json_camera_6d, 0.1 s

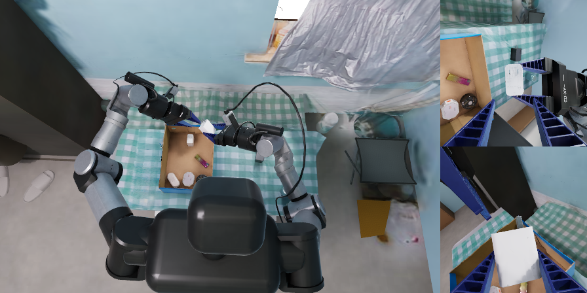R -47 -71 1164, -84 -26 47, 52 -60 60, 55. L -103 -92 1120, 71 24 67, 71 -19 -68, 54. Camera 1341, 0 -31 -95
{"right": {"position": [-0.047, -0.071, 1.164], "rotation": [-0.124, -0.753, -0.646, 0.524, -0.602, 0.602], "gripper": 0.055}, "left": {"position": [-0.103, -0.092, 1.120], "rotation": [0.037, -0.952, 0.304, 0.708, -0.190, -0.680], "gripper": 0.054}}

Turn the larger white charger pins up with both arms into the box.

{"right": {"position": [-0.048, -0.071, 1.163], "rotation": [-0.121, -0.753, -0.646, 0.522, -0.602, 0.604], "gripper": 0.014}, "left": {"position": [-0.095, -0.091, 1.127], "rotation": [0.037, -0.953, 0.300, 0.710, -0.186, -0.679], "gripper": 0.053}}
